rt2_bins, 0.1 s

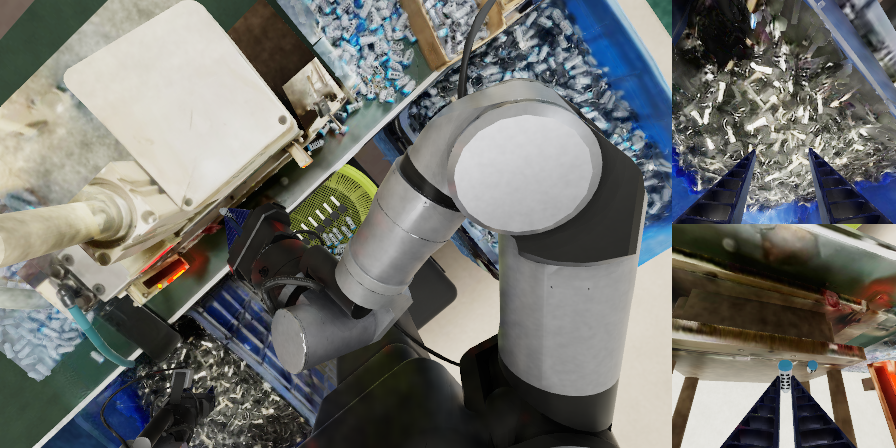R 377 -51 176, 60 19 -78, -30 96 0, 12. L 128 451 -134, -5 5 -100, -71 -71 0, 54. Camera 324 -236 756, -13 12 -99, -68 -73 0

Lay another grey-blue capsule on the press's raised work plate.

0 132 129 130 129 124 128 255 128 128 128 128 128 128 119
